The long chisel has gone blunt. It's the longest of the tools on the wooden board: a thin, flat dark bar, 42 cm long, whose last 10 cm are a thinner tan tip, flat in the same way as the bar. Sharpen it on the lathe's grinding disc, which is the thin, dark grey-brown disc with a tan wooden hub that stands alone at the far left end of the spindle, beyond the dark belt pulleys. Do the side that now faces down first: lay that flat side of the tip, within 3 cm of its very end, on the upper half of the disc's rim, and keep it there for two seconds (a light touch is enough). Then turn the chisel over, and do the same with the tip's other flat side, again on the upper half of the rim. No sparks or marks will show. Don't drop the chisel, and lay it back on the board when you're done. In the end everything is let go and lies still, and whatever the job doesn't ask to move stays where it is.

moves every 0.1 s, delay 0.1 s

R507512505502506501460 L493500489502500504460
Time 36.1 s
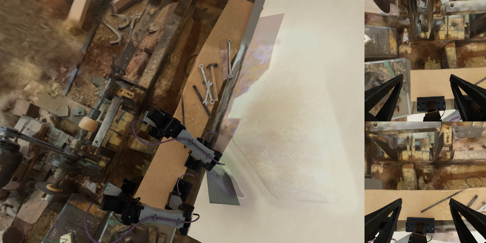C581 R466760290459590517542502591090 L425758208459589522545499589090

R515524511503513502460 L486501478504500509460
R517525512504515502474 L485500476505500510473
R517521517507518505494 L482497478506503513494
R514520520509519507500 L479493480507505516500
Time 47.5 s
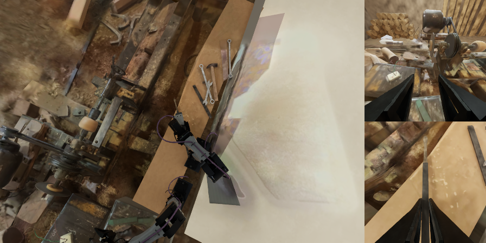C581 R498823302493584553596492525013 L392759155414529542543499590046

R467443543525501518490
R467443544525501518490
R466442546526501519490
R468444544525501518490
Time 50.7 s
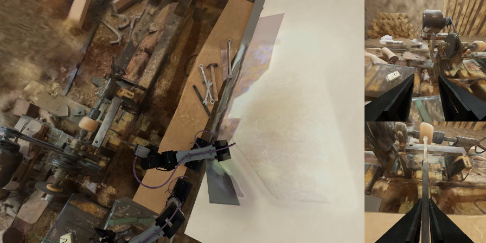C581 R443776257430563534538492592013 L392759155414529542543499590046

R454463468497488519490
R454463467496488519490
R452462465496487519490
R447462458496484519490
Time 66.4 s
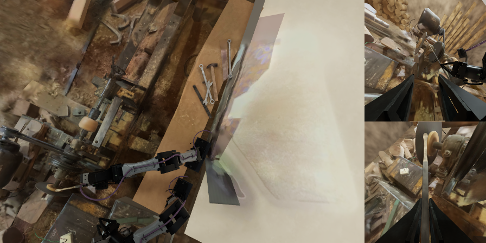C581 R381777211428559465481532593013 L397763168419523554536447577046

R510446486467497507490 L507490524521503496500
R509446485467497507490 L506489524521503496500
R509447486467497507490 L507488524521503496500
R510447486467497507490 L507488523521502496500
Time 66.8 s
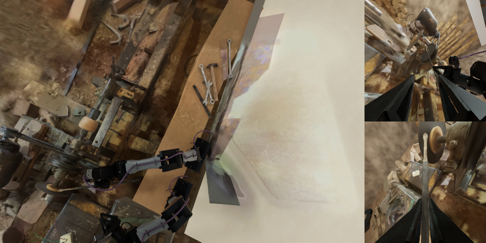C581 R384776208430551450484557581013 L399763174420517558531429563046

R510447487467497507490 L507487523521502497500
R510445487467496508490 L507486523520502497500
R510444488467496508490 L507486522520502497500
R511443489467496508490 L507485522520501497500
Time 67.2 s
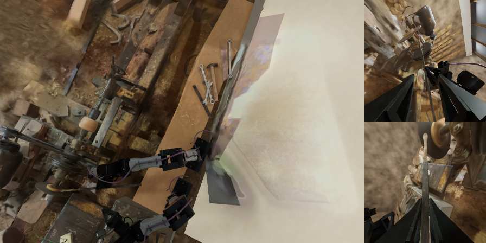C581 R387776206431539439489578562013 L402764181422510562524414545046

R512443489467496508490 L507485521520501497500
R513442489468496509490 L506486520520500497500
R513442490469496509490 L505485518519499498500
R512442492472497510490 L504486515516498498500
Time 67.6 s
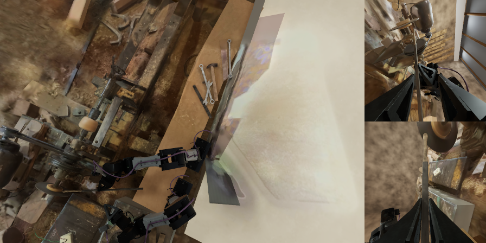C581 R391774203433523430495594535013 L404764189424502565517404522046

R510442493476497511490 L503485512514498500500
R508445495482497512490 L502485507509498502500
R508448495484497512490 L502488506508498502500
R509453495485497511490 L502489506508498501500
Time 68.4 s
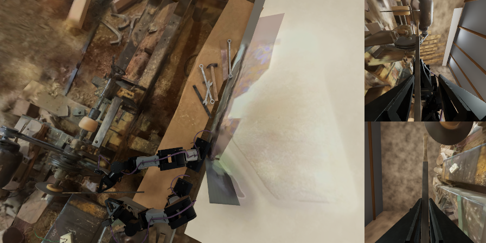C581 R393768202432503427496600507013 L406763194424494565509400502046

R506467496494498510490 L500490501502497504500
R505470496496498510490 L500491500501498504500
R505472496497498509490 L501493501500498504500
R505474496497499508490 L500494501500498503500
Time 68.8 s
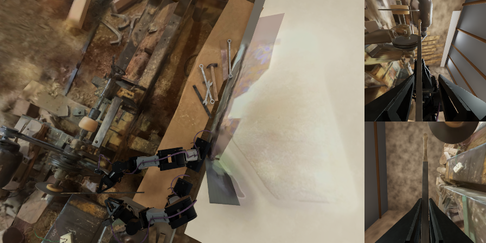C581 R393765201432498426495600503013 L406762194424492564509400499046

R505477496498499507490 L500496501
R504480497498499506490 L500496500
R503483500499500505490 L501497500
R502486501499500504490 L501499500
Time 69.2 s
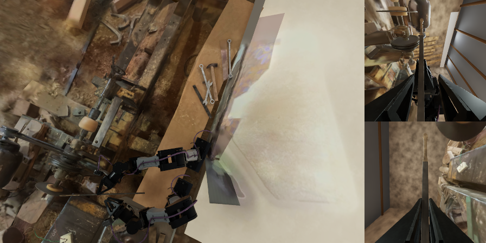C581 R394762200434494425491600501013 L406761195423491563511401499046

R501490501
R500495501
hold
R498501501
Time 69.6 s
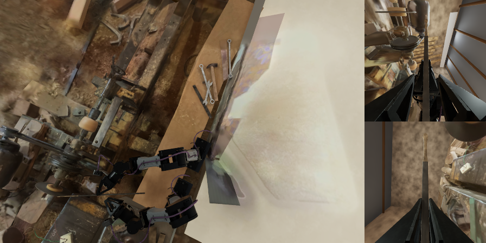C581 R395759200434492425487599500013 L406760195423490563512401499046

R498501501
R498501501
R498501501
R498501501
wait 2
R499502500
R499503499
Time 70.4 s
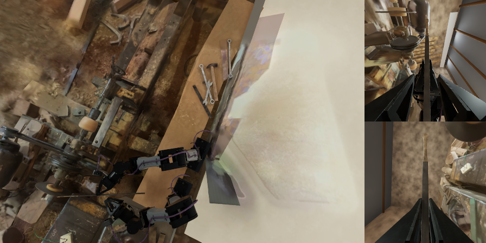C581 R395758200434491425487599500013 L406760195423490563512401499046

R499503499
R499503500
R499503500
R499503500 L500500505500501500500
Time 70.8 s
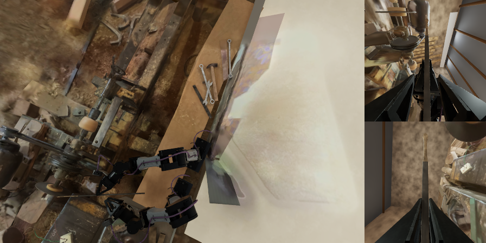C581 R395758200434491425487599500013 L406760195423490563512401499046

R500502500 L500500509
R499502500 L500500511499502500500
R500502500 L500499507
R500502500 L499498504
L499498505
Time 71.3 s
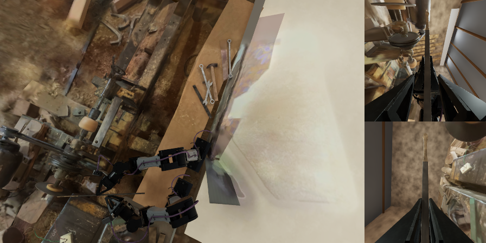C581 R395759200434492425488599500013 L407760198425491565511401499046

R500502500 L499498507499500501500
R500502500 L499498507
L499499504
L498499501
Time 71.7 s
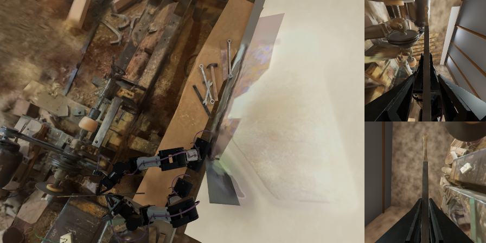C581 R395759200434492425488599500013 L407760201426491567512401499046

L498499499
L498499499
hold
hold
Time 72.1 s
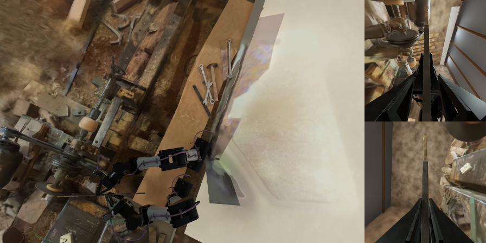C581 R395759200434492425488599500013 L407760201426491566512401499046

hold
L500498499
hold
hold
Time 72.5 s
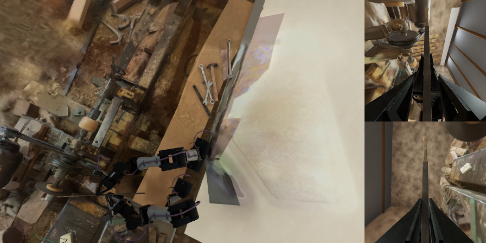C581 R395759200434492425488599500013 L407760201425491565512401500046

hold
hold
L500499500500500500460
L500499500500500500460
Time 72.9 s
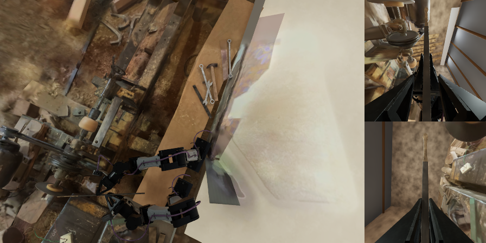C581 R395759200434492425488599500013 L407760201425491565512401500025

L500499500500500500476
L500499500500500500488
L500499500500500500488
L499499500500500500488
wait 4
R500501500500500500529
R500501500500500500529
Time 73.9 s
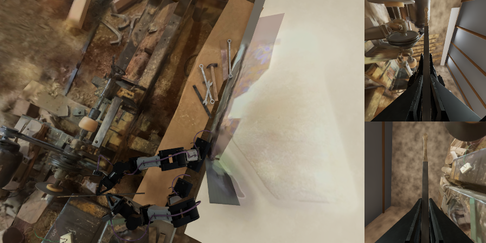C581 R395758200434492425488599500016 L407760201425491565512401500013

R500502500501500500522
R499506500 L500495500499500503490
R499507500501500497500 L500494500499500504490
R499507500501500497500 L500494500499500504490
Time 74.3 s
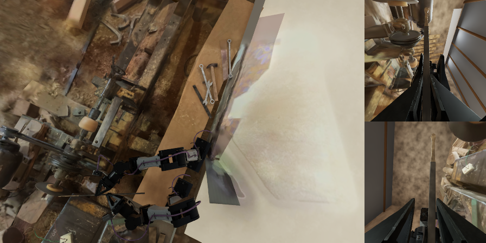C581 R395757200434490425486599499040 L406762201424493565509400499013

R499506508501500497500 L501494500499500504490
R499506517 L501493500499500504490
R500505531502501499500 L499494501493499504490
R501504541504501500500 L496496501487497503490
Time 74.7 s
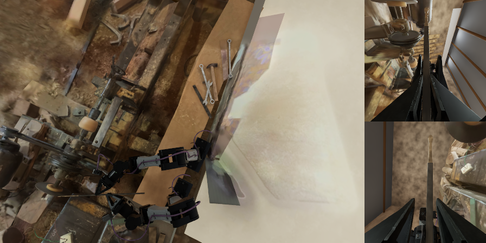C581 R394758203434491425487599499040 L406761201425492565510401500013

R504502537504500501500 L495497501485497502490
R511497533510499505500 L493501500481495501490
R518494530515498509500 L491508499478494498490
R522491528520499512500 L490513499476493497490
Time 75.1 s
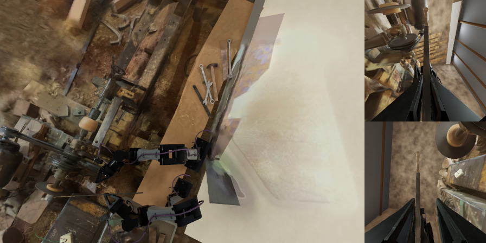C581 R394761216432494427487599505040 L404758202423497564517403515013

R523490528523499514500 L491514499474492496490
R522494524524500514500 L492515498473492496490
R522499522524500512500 L492515498472492496490
R521503521524500511500 L493514497472492497490
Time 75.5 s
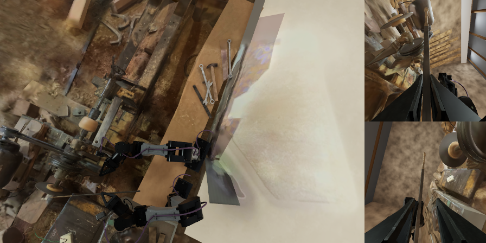C581 R399757226431500428474593525040 L400758202419512558515409540013

R521503521525500511500 L493514497471492498490
R521503520525500512500 L494513496471493498490
R521502519525500512500 L493512495471493498490
R521501519525500512500 L491511495471492498490
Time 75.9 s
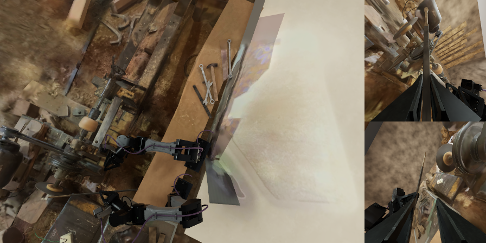C581 R403756234429508430464581546040 L398760203416526547512424563013

R522501519524500512500 L491513495472492498490
R522501520524500512500 L491514494472492498490
R522500519524500512500 L490513492471492499490
R521501519524500512500 L489511492471492500490
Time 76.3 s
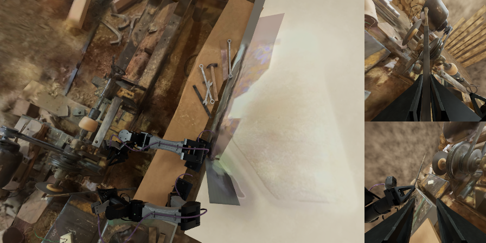C581 R408756241426515435456563564040 L395763204413537534508443582013

R521501519524500511500 L489510492471492500490
R521501519524501511500 L489509492471492500490
R521501520524501511500 L488508491471491501490
R520501518523501511500 L489507491473491501490
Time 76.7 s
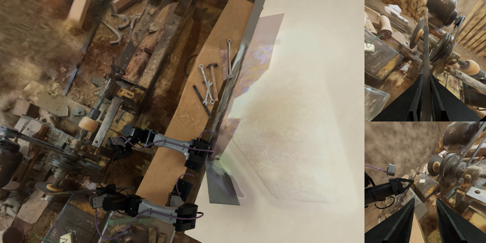C581 R413755248423520440450540577040 L391766205412544518504468595013

R518503517521501509500 L491505490476492501490
R515505514517501507500 L491501490479493502490
R511505508512501504500 L493496490486494502490
R510504507509501503500 L495494492492496503490
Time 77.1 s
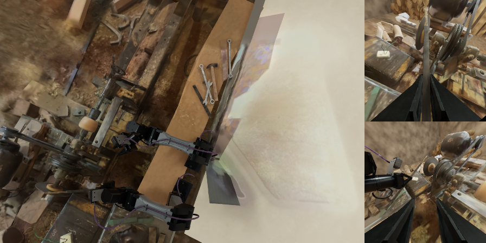C581 R417754253420522445448519583040 L388770204412547504499490600013

R510503506508501503500 L497492493496497503490
R510502508508502503500 L498492496498498503490
R511501508509502503500 L498493497499498502490
R510500508509501503500 L498493498
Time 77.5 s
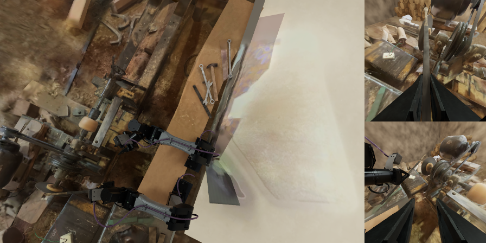C581 R418754255418524447448509585040 L388770203412547499497496600013

R510501507507501503500 L498493499
R508502504505501501500 L499495499
R507502501 L500497500
R506501500
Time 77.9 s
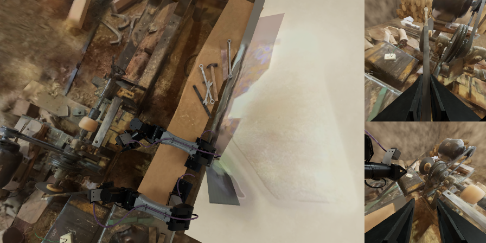C581 R419754257417524450448502586040 L388769202411545498496496600013

R505501500
R505500500
R504500500
R503501500
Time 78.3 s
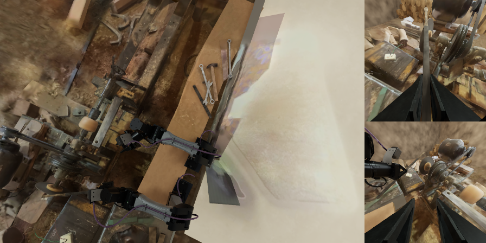C581 R420754257417525450448500586040 L387768202411545498496496600013

R501502501
R500503501
R500501500
hold
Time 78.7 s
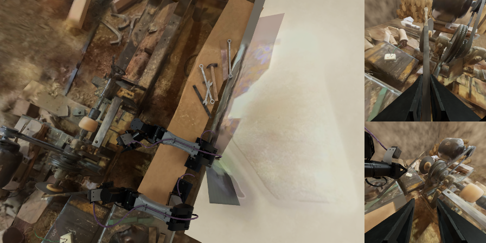C581 R421754257417525450449501586040 L387768202411545498496496600013

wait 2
L495508501
L491515503
L490517503
L490522503
L492523502
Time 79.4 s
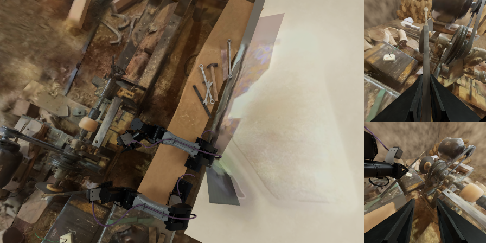C581 R421754257417525450449501586040 L385770203410544498496496600013

L493523502
L496523501
L498524500499500497490
L499525500499500497490
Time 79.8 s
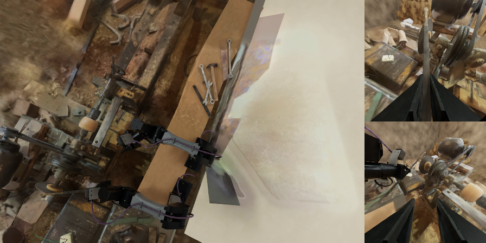C581 R421754257417525450449501586040 L383771204410543498496495600013

L499525500499500497490
L500527500499500497490
L500527499499500497490
L501524499499500497490
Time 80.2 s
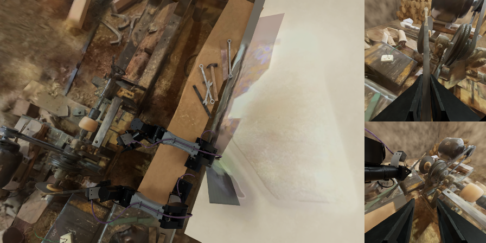C581 R421754257417525450449501586040 L382773204410543498496495600013

L501521499499500497490
L501518499499500497490
L502518499499500497490
L502519499499500496490
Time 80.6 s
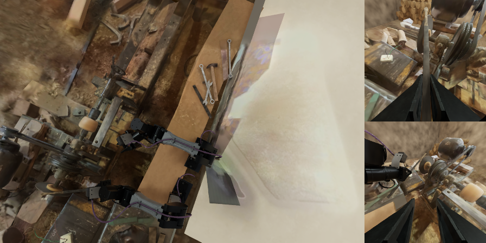C581 R421754257417525450449501586040 L382774204410543498496495600013

L502517499499500496490
L502511499
L501505499
L502504499
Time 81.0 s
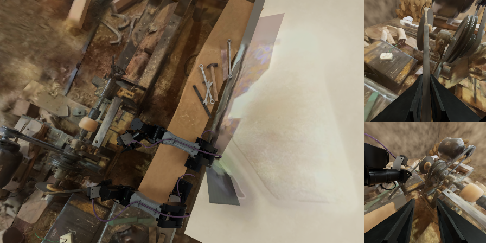C581 R421754257417525450449501586040 L382778204410544498496496600013

L502504499
L502504499
L502504499
L502504500
L502504500
L502503500
L502503499
L502503500
L501503500
L502501500
L502499500
L502499500
L502499500
L502499499
L502499499
L502499499
hold
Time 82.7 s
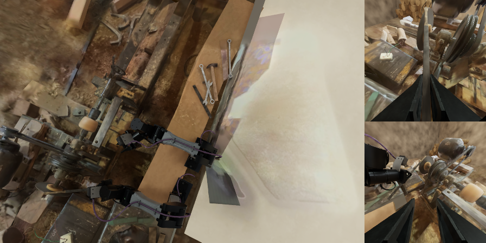C581 R421754257417525450449501586040 L382778204411545498496496600013

hold
hold
hold
hold
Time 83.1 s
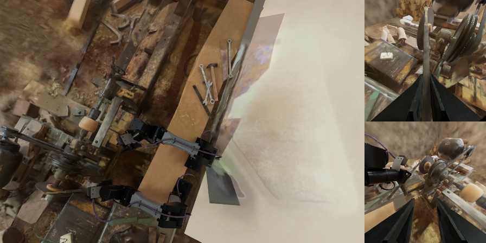C581 R421754257417525450449501586040 L383778204411545498496496600013

hold
hold
hold
hold
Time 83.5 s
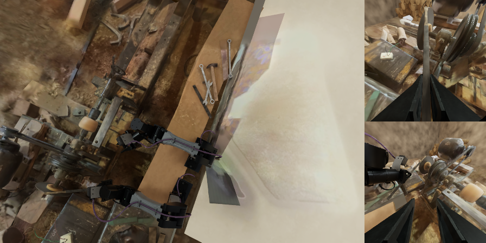C581 R421754257417525450449501586040 L383778204411545498496496600013

hold
hold
hold
hold
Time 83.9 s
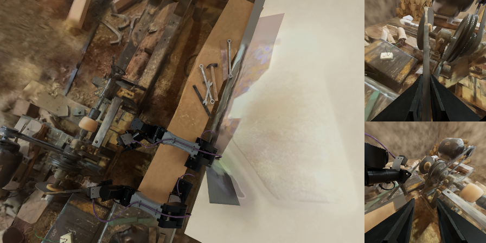C581 R421754257417525450449501586040 L383778204411545498496496600013

hold
hold
hold
L499501501
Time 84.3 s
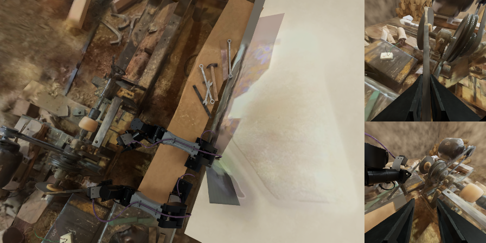C581 R421754257417525450449501586040 L383778204411545498496496600013

L499503501
L499503500
L499503500
L499503500
L499503501
L499503500
L499503500
L499503500
L499503501
L500502500
L500502500
L501502500
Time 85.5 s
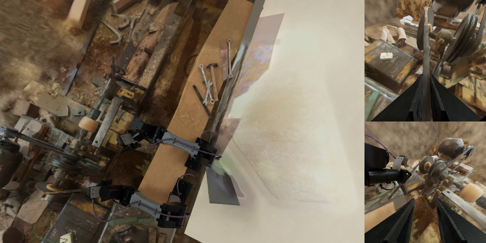C581 R421754257417525450449501586040 L382778204411545498496496600013

L501502500
L501502500
hold
hold
hold
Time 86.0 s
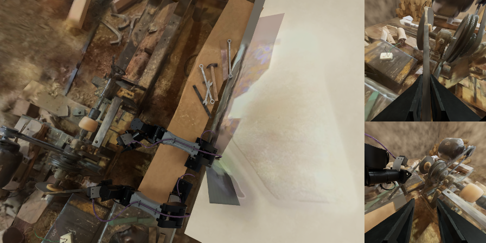C581 R421754257417525450449501586040 L382778204411545498496496600013

hold
hold
hold
hold
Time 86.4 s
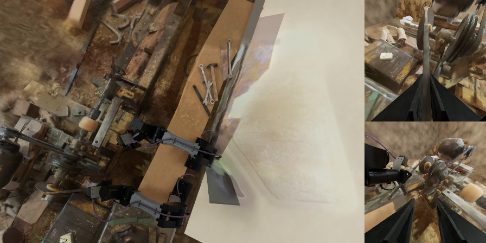C581 R421754257417525450449501586040 L382778204411545498496496600013

hold
hold
hold
hold
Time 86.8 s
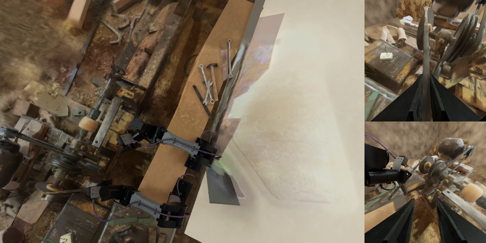C581 R421754257417525450449501586040 L382778204411545498496496600013

hold
hold
hold
hold
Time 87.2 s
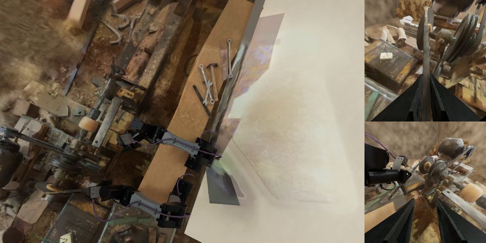C581 R421754257417525450449501586040 L382778204411545498496496600013

hold
hold
hold
hold
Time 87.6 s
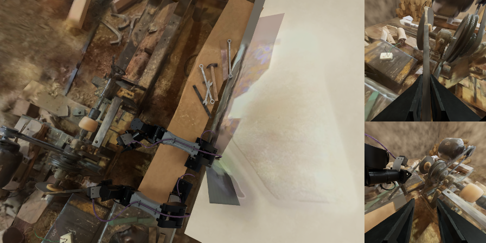C581 R421754257417525450449501586040 L382778204411545498496496600013

hold
hold
hold
hold
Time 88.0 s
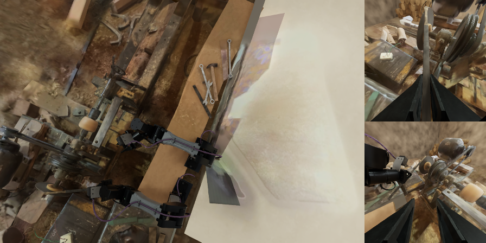C581 R421754257417525450449501586040 L382778204411545498496496600013

hold
L505497499
L509493499
L520484499500501499490
L529476498500503500490
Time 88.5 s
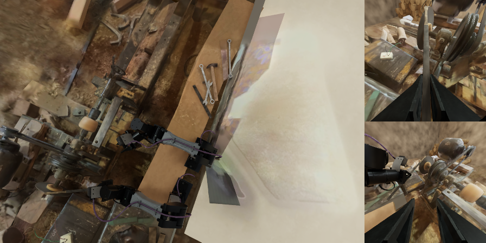C581 R421754257417525450449501586040 L384778204411546498496496600013

L537473497499509500490
L539471496500514501490
L535469497500517503490
L534467496500519505490
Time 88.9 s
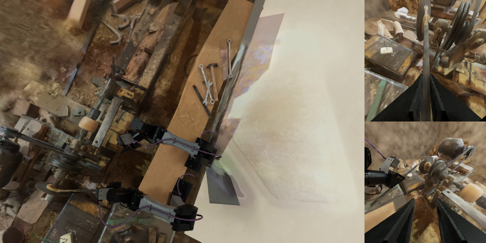C581 R421754257417525450449501586040 L397777202416553504504498600013

L535468498499522505490
L530471501499521505490
L532474504499523505490
L535478507499527505490
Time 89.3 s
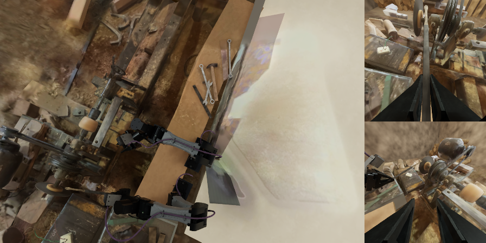C581 R421754257417525450449501586040 L409774198419557517518497598013

L525479508499522507490
L526483514499525507490
L527488518499528507490
L531494520499531507490
